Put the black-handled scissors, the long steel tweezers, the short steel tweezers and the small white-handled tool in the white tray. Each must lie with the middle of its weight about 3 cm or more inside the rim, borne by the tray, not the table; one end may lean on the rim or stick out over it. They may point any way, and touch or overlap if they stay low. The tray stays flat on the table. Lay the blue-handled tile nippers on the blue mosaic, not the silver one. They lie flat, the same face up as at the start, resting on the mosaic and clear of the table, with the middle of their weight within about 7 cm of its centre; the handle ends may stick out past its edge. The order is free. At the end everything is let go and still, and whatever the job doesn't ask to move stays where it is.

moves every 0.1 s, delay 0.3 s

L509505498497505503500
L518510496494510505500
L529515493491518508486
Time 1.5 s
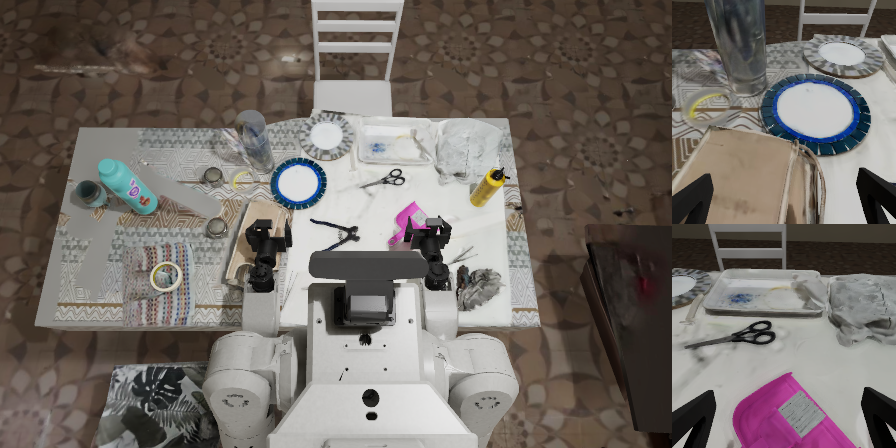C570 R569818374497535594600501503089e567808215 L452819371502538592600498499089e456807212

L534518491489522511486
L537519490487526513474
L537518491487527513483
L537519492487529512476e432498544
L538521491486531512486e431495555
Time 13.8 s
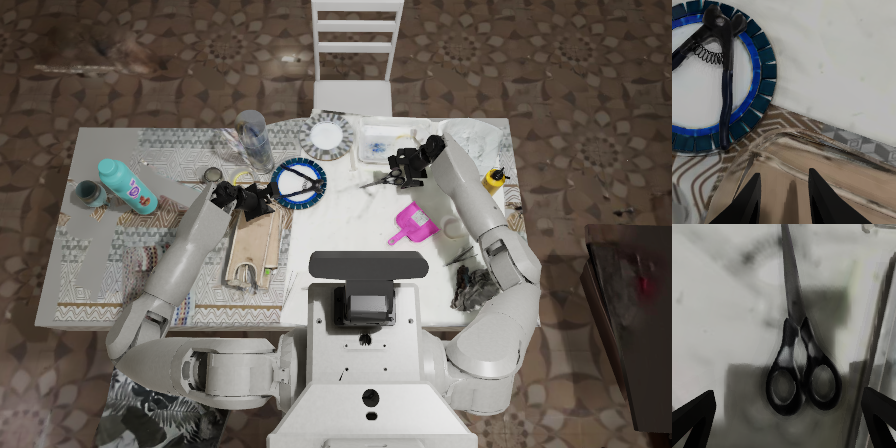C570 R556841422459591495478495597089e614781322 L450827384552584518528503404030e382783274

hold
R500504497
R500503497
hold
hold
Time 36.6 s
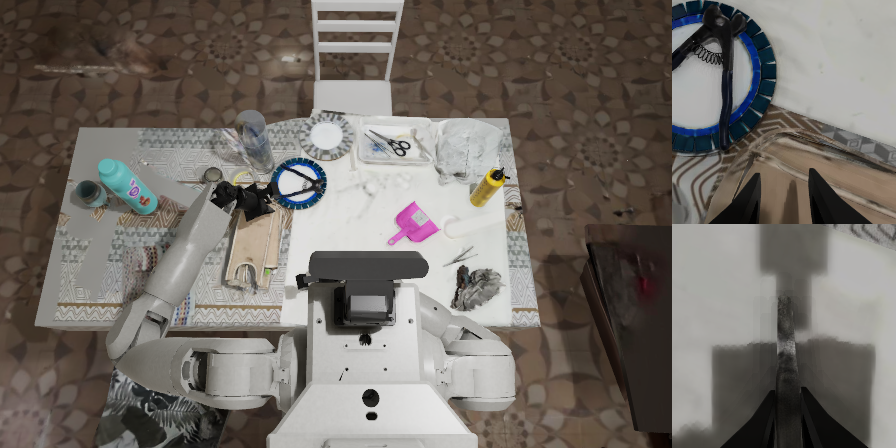C570 R488849327464593493475498597015e597812271 L450827384552584517528503404030e382783274

R498498498
hold
hold
R503491509
R507482518500502500490
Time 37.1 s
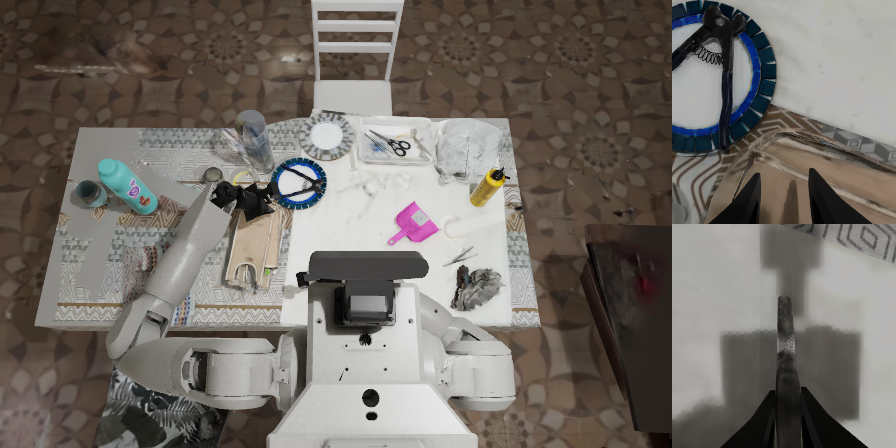C570 R489845327464593494476497597015e596812271 L450827384552584517528503404030e382783274

R515475539501505500490
R521473555502507500490
R525479564501509500490e499495528
R527486565500510500490e498494528
R526492564499511500490
R524494562498510500490
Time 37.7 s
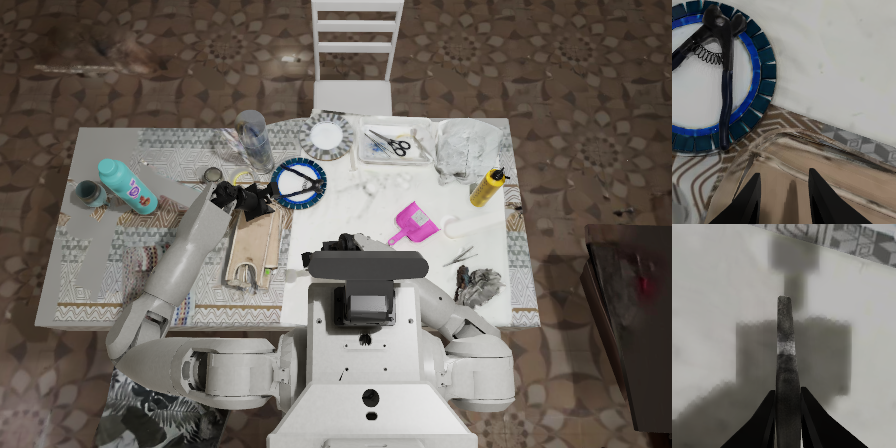C570 R494835343463593496482497598015e596811279 L450827384552584517528503404030e382783274

R524496564498512500490
R525496567499513500490
R524499565498514500490
R523501565497515500490
R523501566497516501490
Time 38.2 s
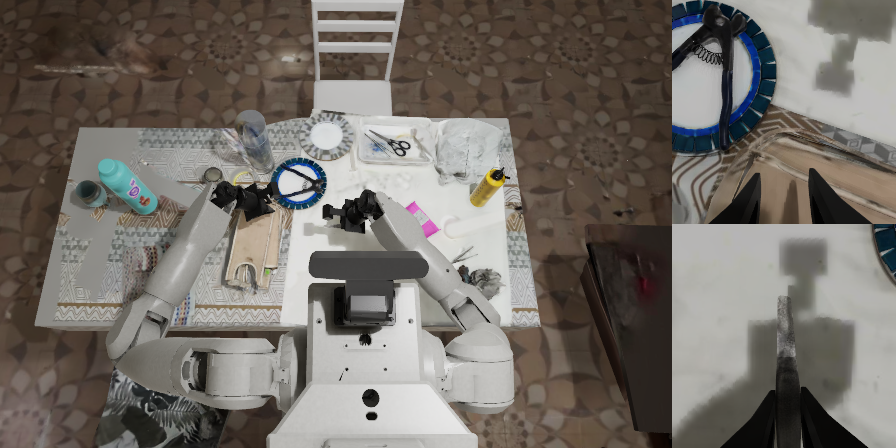C570 R508832375463593501503500600015e594808293 L450827384552584517528503404030e382783274

R524502566498517501490
R524503566498518500490
R522505565498518500490
R521506565498518501490
R520505565499519501490
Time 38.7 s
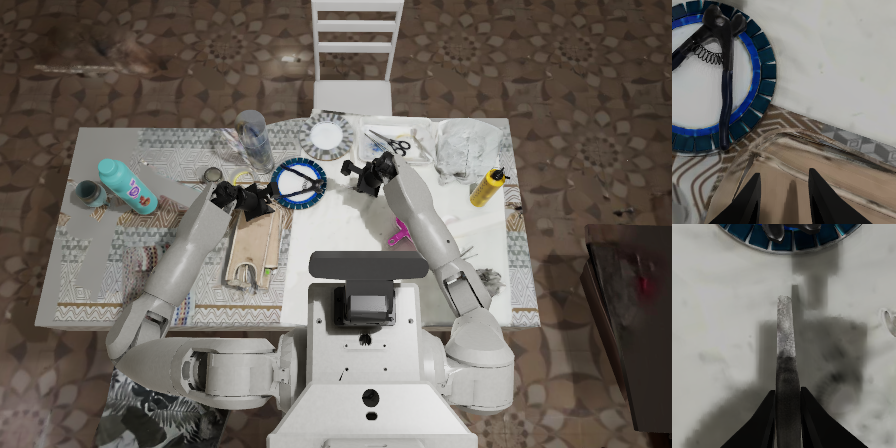C570 R522833407464593508530504595015e586803308 L450827384552584517528503404030e382783274

R518509560499518501490
R514512555499517501490
R509516544499513501490e463479528
R505519534500510501490e466480524
R498520521500506501490
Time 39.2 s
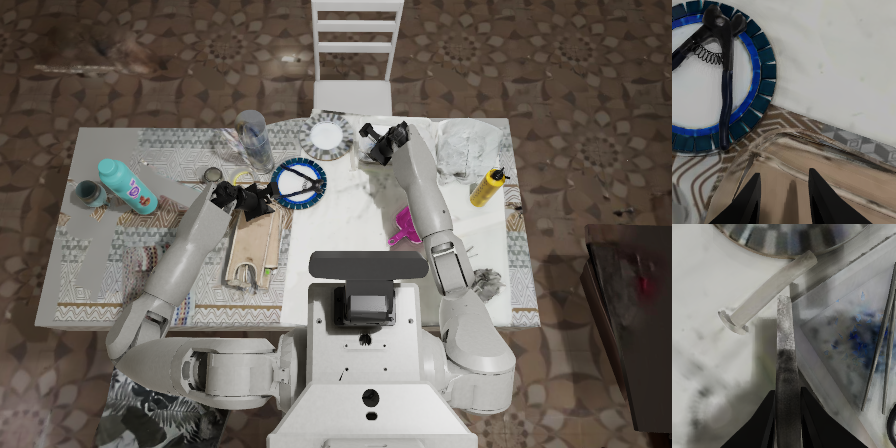C570 R534838439469593518560505580015e574795324 L450827384552584517528503404030e382783274

R495520510499503502490
R497515503
R500509502
R500504501500500500516
R500500502501500500516
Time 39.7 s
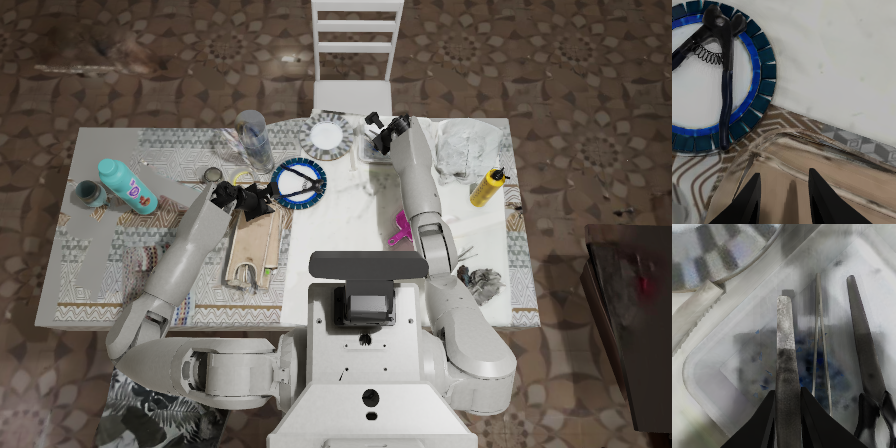C570 R537847452470593522571506571015e562787333 L450827384552584517528503404030e382783274

R501499501501500500514
hold
hold
hold
hold
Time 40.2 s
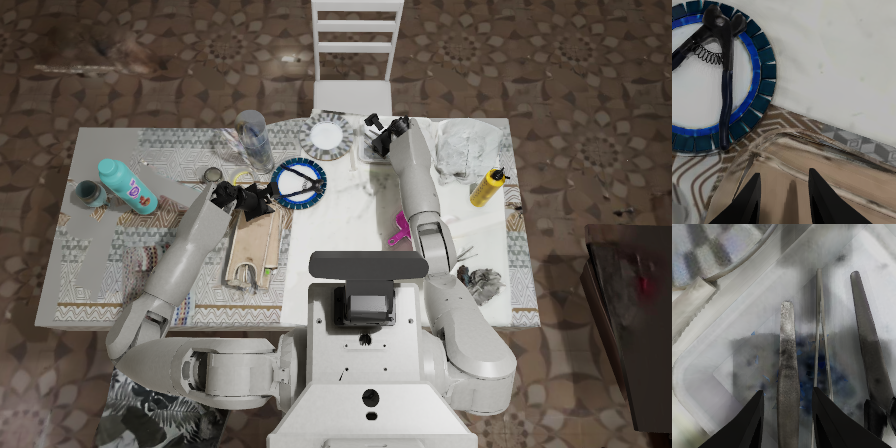C570 R537849453470593522571506570029e561787333 L450827384552584517528503404030e382783274

R504488495500498500500
R507475489499496499500
R525471472500490497500
R540475457501485496500
R553486442500482496500
R559496434499479495500e566524452
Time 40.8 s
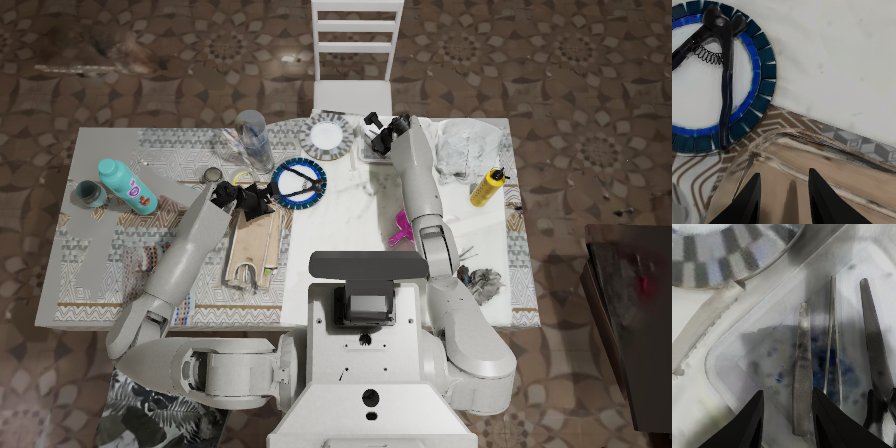C570 R536841449468593520567507574029e566789330 L450827384552584517528503404030e382783274

R559499429500477496500e567519449
R556500429500477496500e570511448
R554502429499477498500e571503448
R555503426499476498500e574496446
R558504423500474499500e576489443
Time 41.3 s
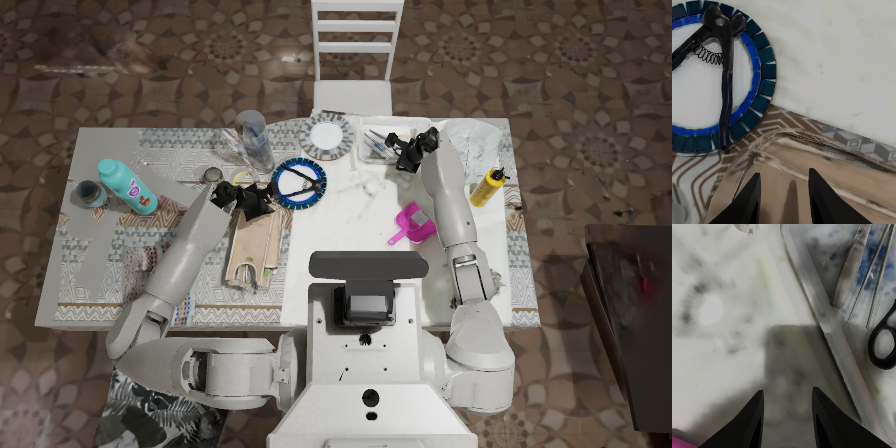C570 R557834425466593511541504591029e591798314 L450827384552584517528503404030e382783274

R561505419500473499500e579481440
R563508414499472499500e580473436
R565508410499470500500e581464434
R567509408499469501500e581455432
R568509405499468502500e581446431
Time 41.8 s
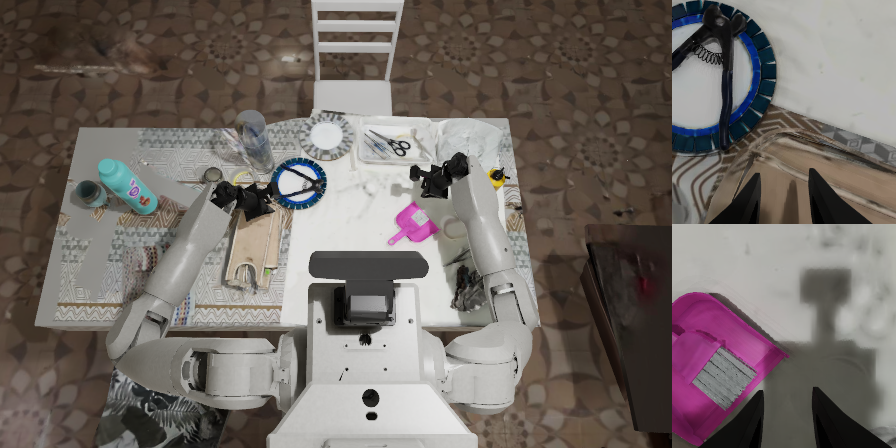C570 R577835398464593500508503600029e620795293 L450827384552584517528503404030e382783274

R566510409500469502500e576441436
R563510412500470503500e570436440
R555510421499474503500e561438450
R548510430499477503500e551441458
R538508445499482502500e540450470
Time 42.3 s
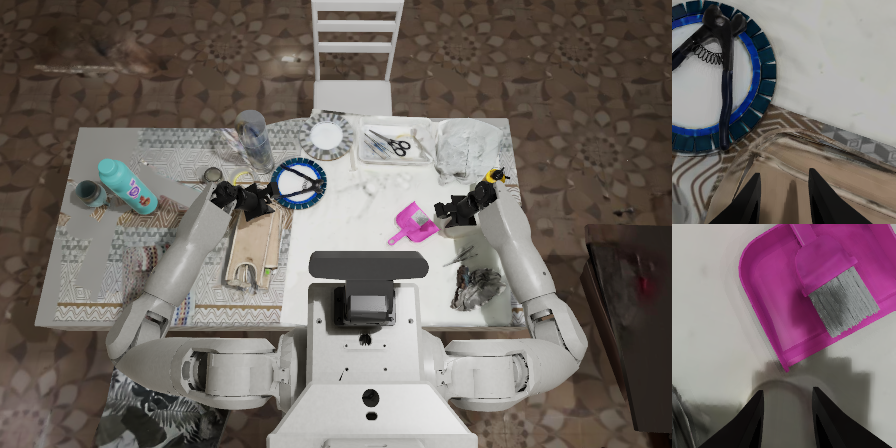C570 R593838375464593490480503598029e640785276 L450827384552584517528503404030e382783274

R529507459499487501500e528461480
R517504477498494499500e515478491
R506502492
R498500501
hold
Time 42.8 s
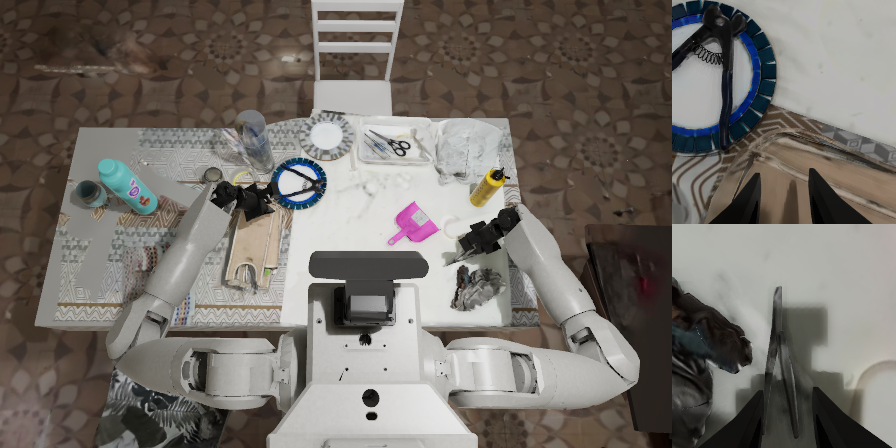C570 R609841354465592481456502590029e656768264 L450827384552584517528503404030e382783274

hold
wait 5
R492502496503500495496
R485505492506500489500
R476509485507498485500
R473513482507498483500
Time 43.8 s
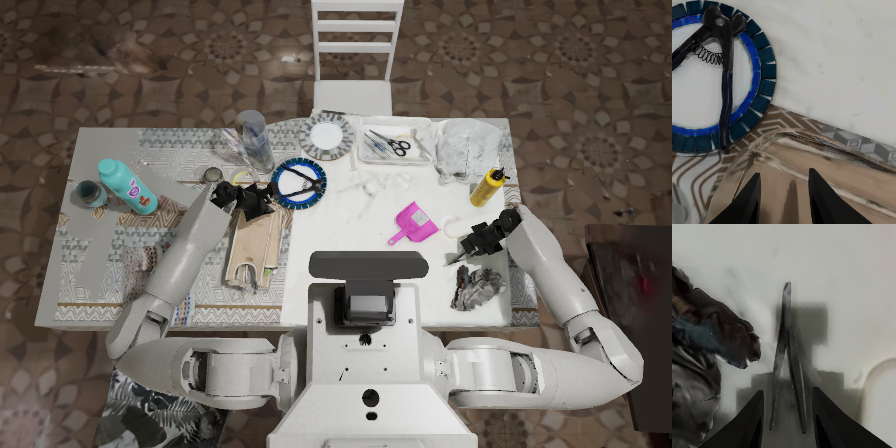C570 R609841354467592482456502590029e657767263 L450827384552584517528503404030e382783274

R477513487507499487500
R480513492506499491500
R491515495503500495500
R496514498
R500511501
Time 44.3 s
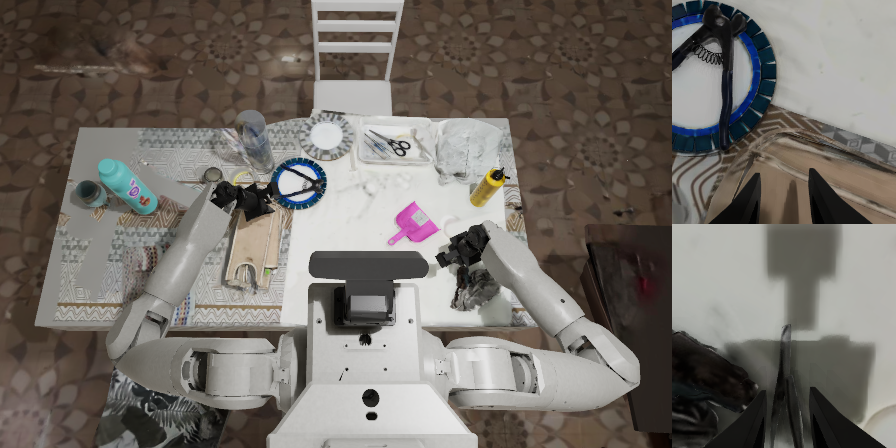C570 R599846349491599494455502590026e655769260 L450827384552584517528503404030e382783274

R502509501
R501506501
R500506500
R500505500
R500504501
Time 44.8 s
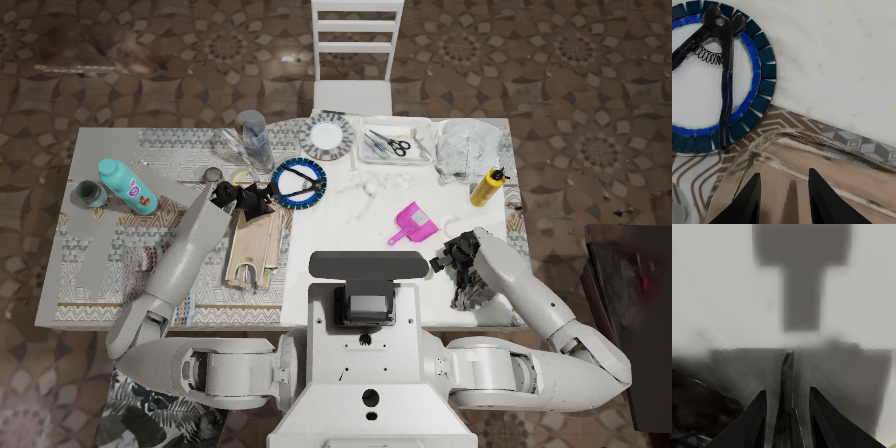C570 R597852348494600495456502590026e653772260 L450827384552584517528503404030e382783274

R500504501500499500474
R500503501500499500474
R499503503502500501487
R499503502502500501491
R499503502502500501491
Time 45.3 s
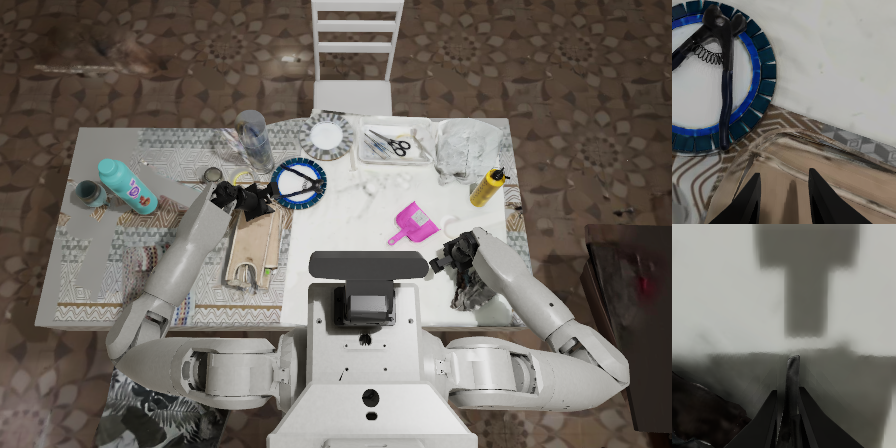C570 R597853347494600493456503590011e653773260 L450827384552584517528503404030e382783274

R500503502501500501491
R500498502
R500494502
R500486501
R500482499
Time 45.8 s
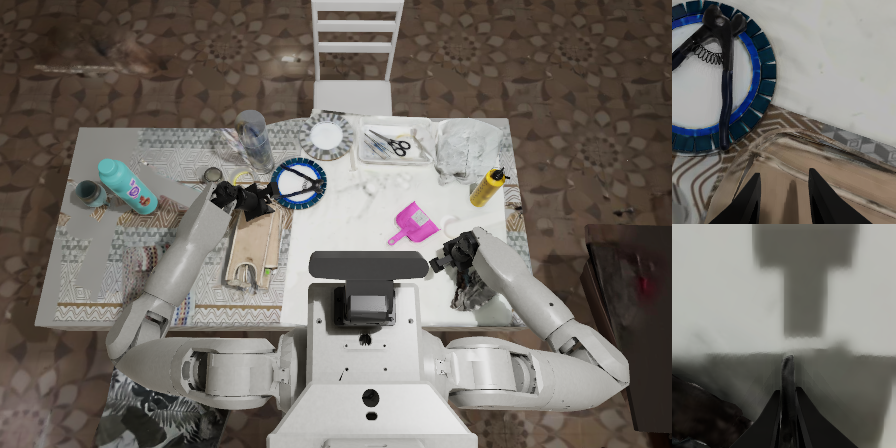C570 R597853348494600494455502590009e653773260 L450827384552584517528503404030e382783274

R503481501
R504485501
R502492499
R502497499
R502500499
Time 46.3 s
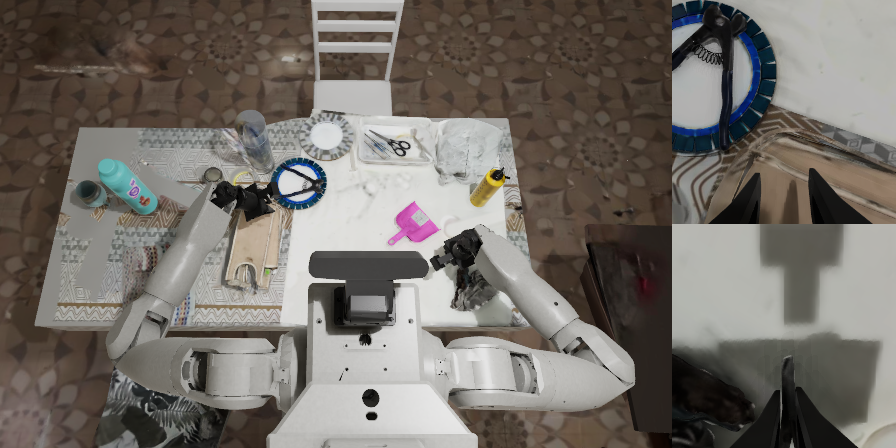C570 R596847348492600495455501589009e654771260 L450827384552584517528503404030e382783274

R502500499
hold
hold
hold
hold
hold
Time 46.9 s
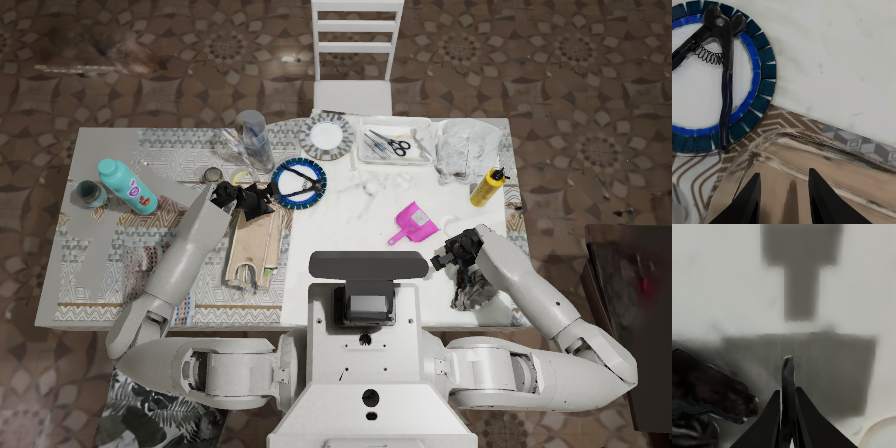C570 R596846348493600495455501589009e655770260 L450827384552584517528503404030e382783274

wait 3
R495489510501500500491
R490479520
R481469542505499501491
R473465556506499503491
R467469566507499503491
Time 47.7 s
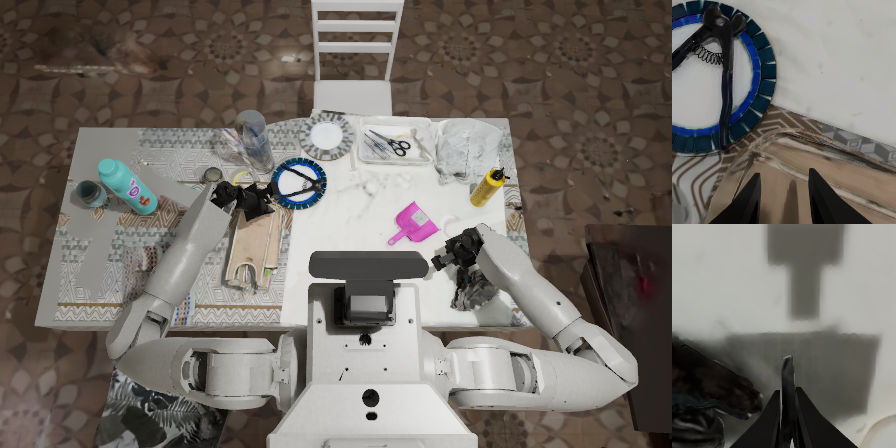C570 R597844348494600494455503589009e654770262 L450827384552584517528503404030e382783274

R463474573507498503491e470524559
R459479582507498504491e464522568
R456481591507498505491e458520576
R452484602507498505491e449519583
R446487610508497506491e441517589
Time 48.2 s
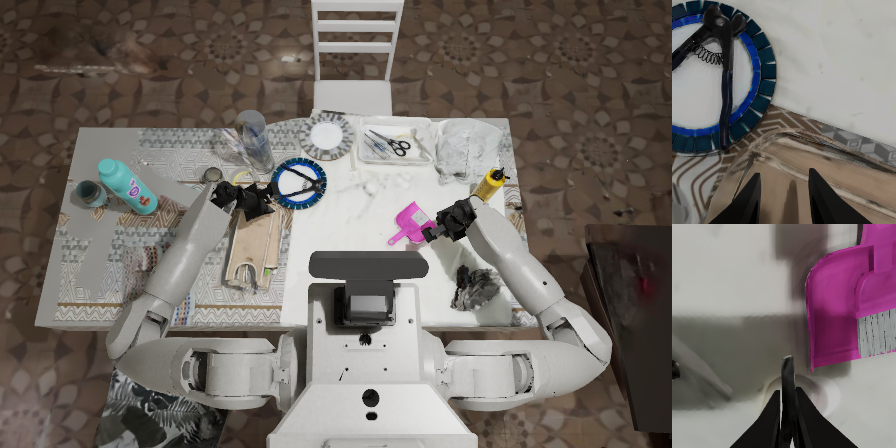C570 R587833369491600500455496589009e646778276 L450827384552584517528503404030e382783274

R441491616508497507491e434514592
R438494622509497507491e427510594
R435497626510497508491e421505595
R434500628510497508491e416499594
R434503627511498508491e412494590
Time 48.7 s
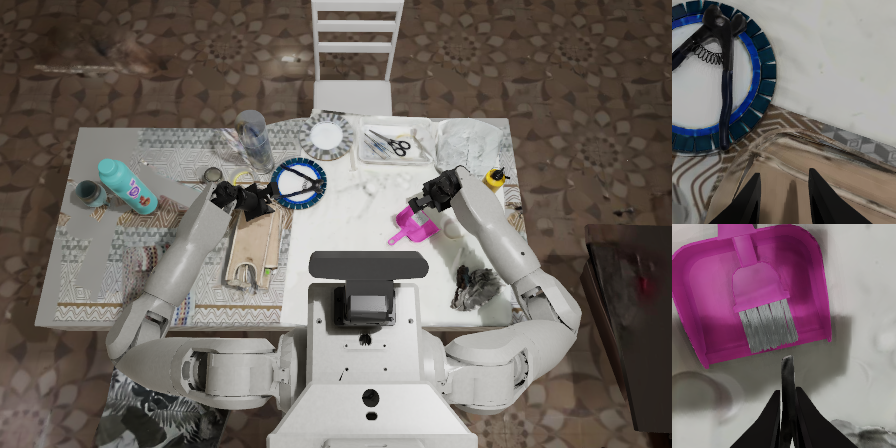C570 R576832394486599505454489588009e633784296 L450827384552584517528503404030e382783274

R435506625512498507491e409487586
R438511618513499507491e408482580
R440515612513499506491e407475575
R447520595511500505491e414473565
R454524580510500504491e419471556
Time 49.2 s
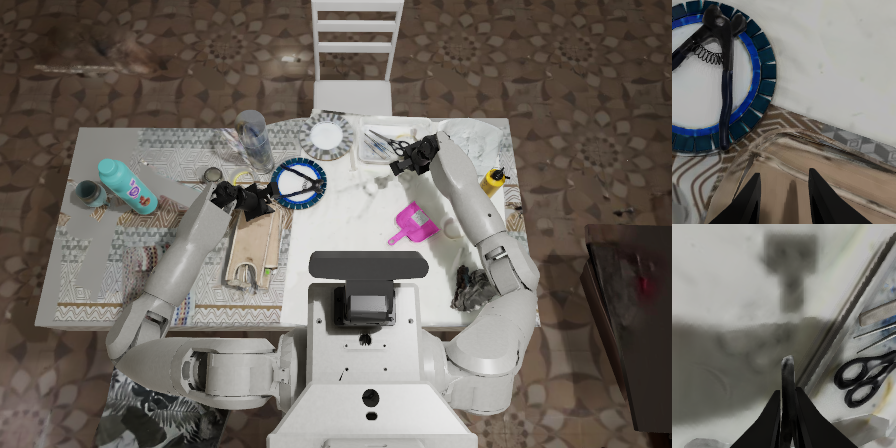C570 R561835430478596516455476586009e611785320 L450827384552584517528503404030e382783274

R464525557507500503491e433475542
R473525538505499502491e447480530
R483517519e466487518
R491509506
R497503501500499500516
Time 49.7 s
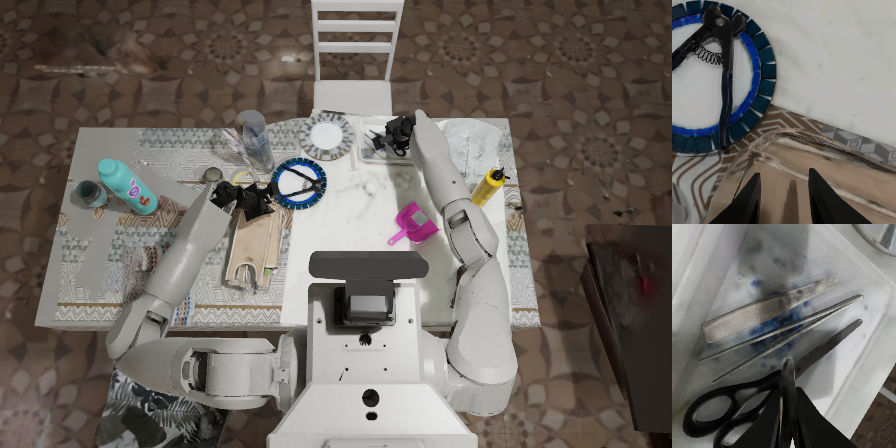C570 R547844459473592529458462582009e586778339 L450827384552584517528503404030e382783274

R503504500500500500516
R501500501500500500514
hold
R498499501
hold
